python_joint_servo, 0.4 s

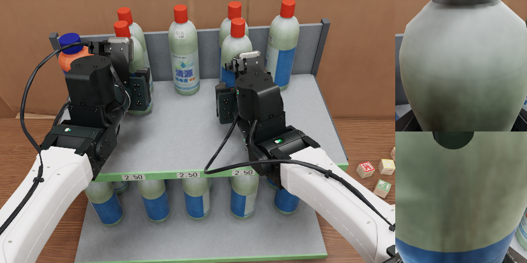R joints 27 107 91 0 16 5, 538 -30 333, 96 18 -21, 19 -98 0, 57. L joints -9 95 86 -4 -5 -1, 529 180 376, 97 -8 -22, -8 -100 0, 58. Camera -9 8 793, 67 6 -74, 4 -100 -5
right.servo_j([0.475, 1.874, 1.585, 0.009, 0.271, 0.088])
right.gripper.move(0.057)
left.servo_j([-0.150, 1.651, 1.494, -0.066, -0.081, -0.018])
left.gripper.move(0.058)

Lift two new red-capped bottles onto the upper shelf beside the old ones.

right.servo_j([0.477, 1.874, 1.560, 0.041, 0.282, 0.081])
right.gripper.move(0.079)
left.servo_j([-0.155, 1.651, 1.449, -0.024, -0.086, -0.019])
left.gripper.move(0.079)
